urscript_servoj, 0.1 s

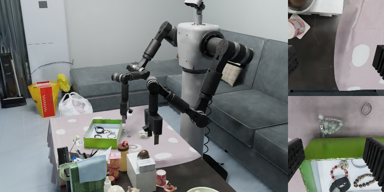R joints -52 98 51 -66 17 97 -116, 503 -38 97, 5 2 -100, 40 91 4, 62. L joints -111 -91 102 -108 -6 129 -16, 483 432 191, -1 -2 -100, 2 -100 2, 80. Camera 984 1680 916, -32 -88 -34, -94 34 0
servoj([-0.9061, 1.7186, 0.8826, -1.1452, 0.3020, 1.6974, -2.0253]) # right
rq_move(56) # right
servoj([-1.9326, -1.5845, 1.7718, -1.8914, -0.0994, 2.2478, -0.2730]) # left
rq_move(0) # left

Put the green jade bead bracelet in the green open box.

servoj([-0.9638, 1.7616, 0.9205, -1.0129, 0.2219, 1.6077, -2.0721]) # right
